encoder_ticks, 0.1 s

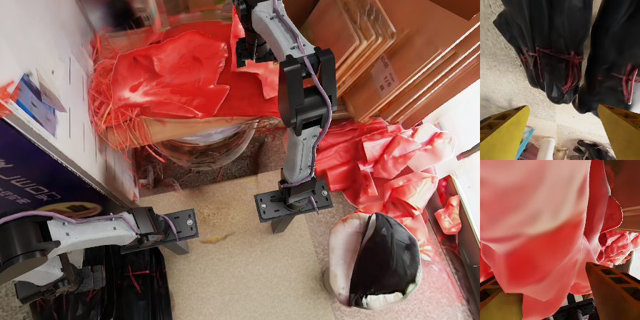R joints 7 105 93 -71 10 15, 373 -178 571, 15 -16 -98, -17 -98 14, 71. L joints 105 123 34 13 0 103, -75 468 288, -6 23 -97, 3 -97 -23, 94. Camera -198 11 1313, 37 -9 -93, -22 -98 0
2125,3244,3111,1244,2166,2219,71,3247,3447,2440,2191,2050,3221,94

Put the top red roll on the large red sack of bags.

2123,3259,3101,1210,2164,2218,32,3233,3491,2410,2320,2085,3203,94
